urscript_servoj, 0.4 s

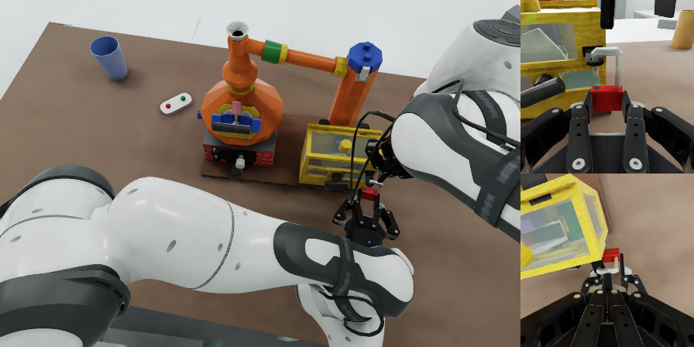R joints 55 -2 -34 -119 4 117 32, 489 -189 156, -5 8 -100, -21 -98 -7, 0. L joints -38 40 -36 -105 118 107 -132, 482 -186 65, 96 -10 -26, -11 -99 -1, 38. Camera 140 4 763, 45 8 -89, 19 -98 1
servoj([0.9583, -0.0334, -0.5890, -2.0850, 0.0782, 2.0352, 0.5623]) # right
rq_move(255) # right
servoj([-0.6681, 0.6960, -0.6266, -1.8250, 2.0537, 1.8602, -2.3036]) # left
rq_move(144) # left

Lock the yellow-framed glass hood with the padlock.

servoj([0.9624, -0.0232, -0.5889, -2.0920, 0.0703, 2.0537, 0.5562]) # right
rq_move(254) # left
